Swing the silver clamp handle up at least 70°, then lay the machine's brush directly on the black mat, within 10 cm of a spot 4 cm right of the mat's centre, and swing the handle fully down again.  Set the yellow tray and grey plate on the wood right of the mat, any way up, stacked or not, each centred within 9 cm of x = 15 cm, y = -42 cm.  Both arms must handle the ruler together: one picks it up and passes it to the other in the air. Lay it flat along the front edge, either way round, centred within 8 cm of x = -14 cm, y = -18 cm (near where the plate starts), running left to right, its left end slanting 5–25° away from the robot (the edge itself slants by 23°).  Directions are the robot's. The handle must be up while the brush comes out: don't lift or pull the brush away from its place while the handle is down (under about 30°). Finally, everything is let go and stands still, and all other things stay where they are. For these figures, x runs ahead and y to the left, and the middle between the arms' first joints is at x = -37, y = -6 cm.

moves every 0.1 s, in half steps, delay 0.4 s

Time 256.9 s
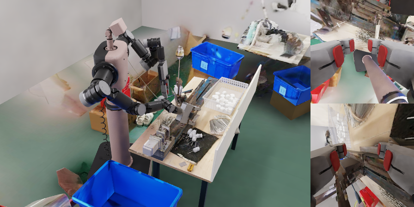C535 R578821674551561561460579453106e475740583 L521785693513598484476488404056e498732744

R492502489495498504500
R495502488495500504500 L500500500500500500506
R496504491495500504500
R498502492496498503500
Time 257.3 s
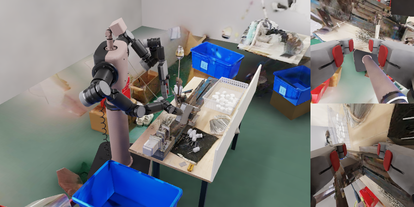C535 R577822672550562560460578453104e475741582 L521785693513598484476488404049e498732744

R496500491496498503500
R496502491495500504500
R497502494 L500500500500500500506
R497500496496498503500
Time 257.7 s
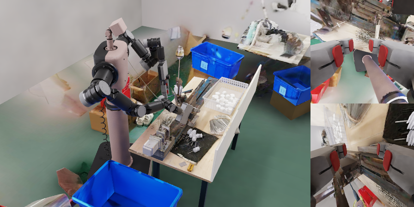C535 R576822670548565559458576450105e476740581 L521785693513598484476488404054e498732744

R497502496
R498500495497500501500
R497500496
R497502496496500503500 L500500500500500500505
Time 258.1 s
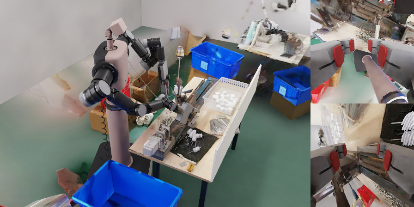C535 R575823669545568557456573447103e476739581 L521785693513598484476488404056e498732744

R497502496
R497500496 L500500500500500500505
R498502495497498501500
R498502495e505488507
